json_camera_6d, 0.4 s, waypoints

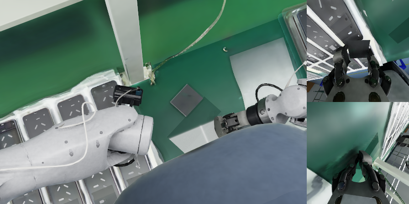R 174 74 1063, -68 31 66, -70 -1 -72, 0. L -65 96 999, -5 15 99, 99 16 3, 53. Camera 1068, 0 -18 -98
{"right": {"position": [0.174, 0.074, 1.063], "rotation": [0.217, 0.950, -0.224, -0.696, -0.010, -0.718], "gripper": 0.000}, "left": {"position": [-0.065, 0.096, 0.999], "rotation": [0.152, -0.976, 0.155, 0.987, 0.158, 0.026], "gripper": 0.053}}

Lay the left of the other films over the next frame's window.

{"right": {"position": [0.181, 0.080, 1.069], "rotation": [0.210, 0.949, -0.234, -0.706, -0.018, -0.708], "gripper": 0.000}, "left": {"position": [-0.117, 0.097, 1.004], "rotation": [-0.080, -0.985, 0.153, 0.996, -0.074, 0.045], "gripper": 0.047}}
